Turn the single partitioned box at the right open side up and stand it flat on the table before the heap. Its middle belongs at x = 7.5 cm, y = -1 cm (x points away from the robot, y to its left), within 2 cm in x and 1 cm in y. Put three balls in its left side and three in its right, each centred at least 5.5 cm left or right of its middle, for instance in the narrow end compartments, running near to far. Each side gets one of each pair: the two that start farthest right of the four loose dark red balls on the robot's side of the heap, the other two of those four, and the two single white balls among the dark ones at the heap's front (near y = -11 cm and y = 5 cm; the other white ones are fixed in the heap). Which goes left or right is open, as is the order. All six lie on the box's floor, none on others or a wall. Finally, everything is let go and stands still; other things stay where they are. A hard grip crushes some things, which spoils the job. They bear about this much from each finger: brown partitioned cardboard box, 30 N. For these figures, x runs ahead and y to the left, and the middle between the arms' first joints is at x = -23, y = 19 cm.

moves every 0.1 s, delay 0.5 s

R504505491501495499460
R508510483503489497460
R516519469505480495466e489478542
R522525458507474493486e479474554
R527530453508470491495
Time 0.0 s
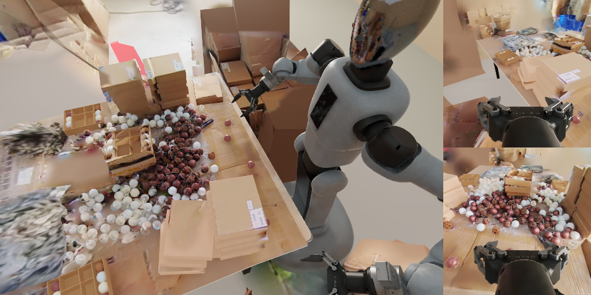C553 R510742492425558467459498591102e656702507 L547704293421560516522502598102e685672319

R526528451508469492500
R524528452508470493500
R525527451508470493500
R522524458507473493500
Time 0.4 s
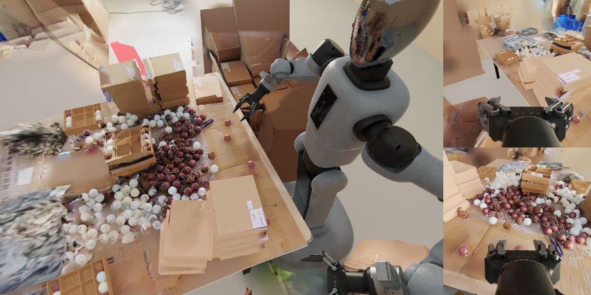C553 R515749480439565454437496578060e650697519 L547704293421560516522502598102e685672319

R518521464506476494500e428496530
R512515475505483496500e445497518
R508510484503489498500
R504505492501494499500
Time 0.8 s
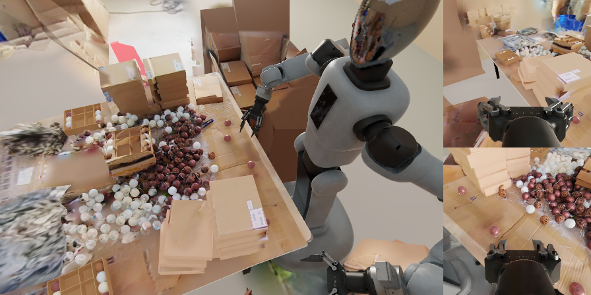C553 R525760459470576442410497543059e630692538 L547704293421560516522502598102e685672319

R501502498
hold
hold
hold
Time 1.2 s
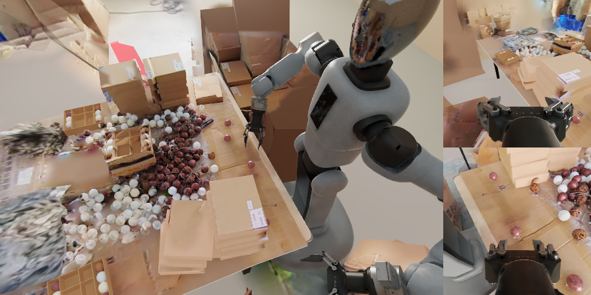C553 R531767447490581442402501518059e609692548 L547704293421560516522502598102e685672319

R498515490
R497530479
R497535472
R496534472
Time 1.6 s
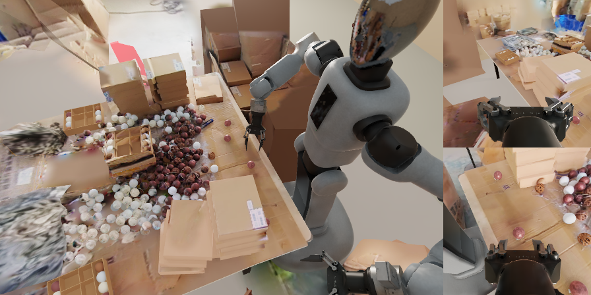C553 R531767447492581442401502517059e605694547 L547704293421560516522502598102e685672319

R497522481
R499511490
R498504496500501500472
R499501498500501500472
R499500499500501500481
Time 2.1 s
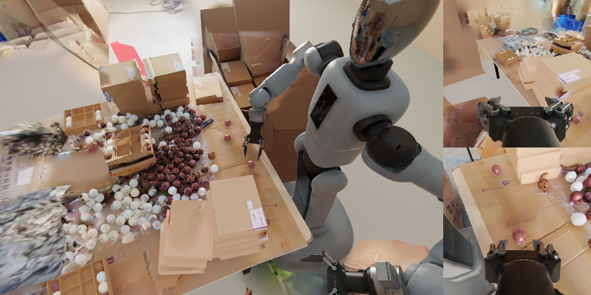C553 R530780438492581443401501516059e603702543 L547704293421560516522502598102e685672319

R499500499500500500494
R499499499500500500494
R500500499500500500494
R500489500500500500504
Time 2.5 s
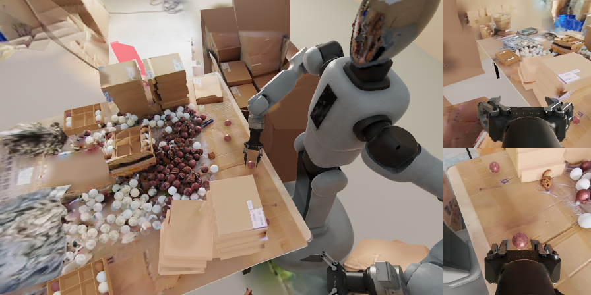C553 R530783435492581442401502517037e601707540 L547704293421560516522502598102e685672319

R500478500
R496472515499505501500
R492473529499509501500
R488486548499514501500
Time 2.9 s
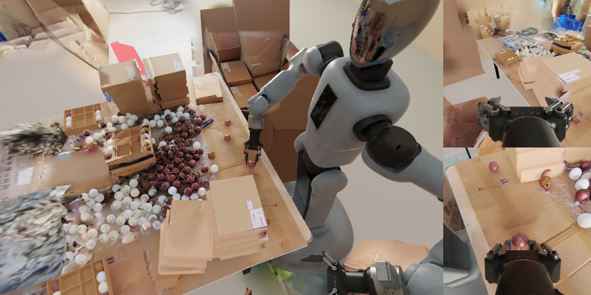C553 R529783435492582443401502517037e602706540 L547704293421560516522502598102e685672319

R485495559499518502500
R487502566500520500500
R486501565499520500500
R484501565499520501500
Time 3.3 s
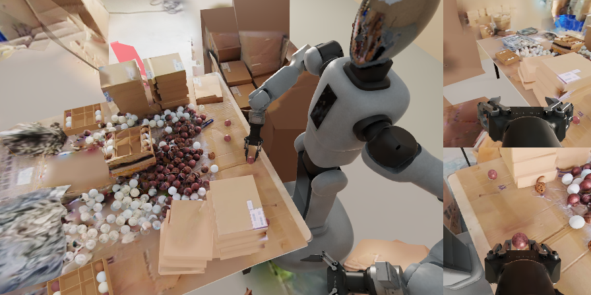C553 R528774441488581442403502524037e607701542 L547704293421560516522502598102e685672319

R484502566499520501500
R486503558498518501500e524493490
R489505551499516500500e517495493
R494515533500510500500
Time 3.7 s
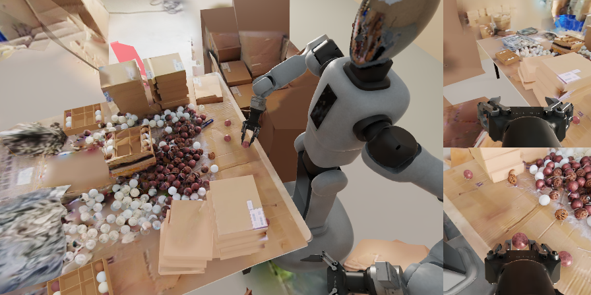C553 R522772465471579445412501548037e623692543 L547704293421560516522502598102e685672319

R497523516500505500500
R499525505
R499521501
R499512500500500500520
